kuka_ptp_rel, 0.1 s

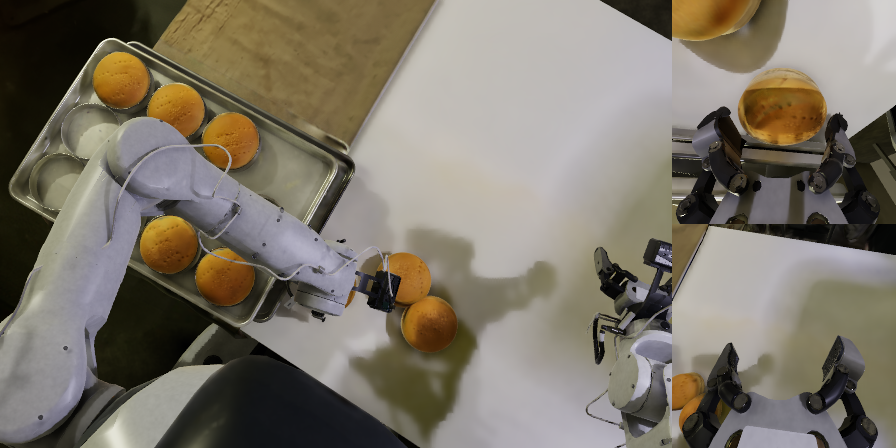R joints 23 -21 -44 -97 8 11 5, 553 -349 179, 78 21 -59, 24 -97 -2, 119. L joints 11 -72 27 -98 19 13 -60, 271 56 -13, 0 0 -100, -97 -26 -1, 111. Camera 227 11 1155, 13 8 -99, 52 -85 0

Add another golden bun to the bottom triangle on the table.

R: GRIP(120.2)
L: PTP_REL {A1 0.17, A2 -0.05, A3 0.04, A4 0.27, A5 0.06, A6 -0.06, A7 0.17}
L: GRIP(105.2)
